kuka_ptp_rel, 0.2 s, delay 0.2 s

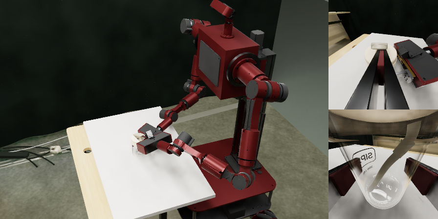R joints 103 -103 -114 -68 9 5 -15, 496 50 45, 87 47 -17, 47 -88 1, 71. L joints -108 -65 143 -110 -60 33 32, 483 93 135, 26 -90 -35, -96 -28 0, 0. Camera 871 1473 1291, -28 -78 -56, -94 34 0

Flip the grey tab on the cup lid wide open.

R: GRIP(29.7)
L: PTP_REL {A1 -1.80, A2 -4.18, A3 0.93, A4 1.88, A5 3.81, A6 1.57, A7 -3.38}
